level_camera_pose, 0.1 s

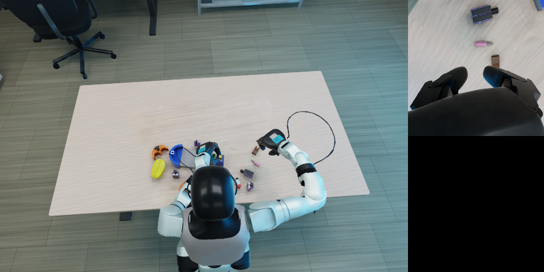R 254 930 425, 0 100 0, -75 0 66, 22, tips -11 67 126, -10 96 123, -47 42 56. L 47 1030 438, 61 78 -11, 11 5 99, 17, tips 10 68 125, 10 92 128, 46 40 54. Camera 1105, -2 88 47, 100 2 0
R564732356500600500425500566022t500500500i500500500m500500500 L512758359561578489511505599017t500500500i500500500m500500500

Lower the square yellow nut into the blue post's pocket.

R564732356500600500425500566026t500501500 L511757360561578489511505599025
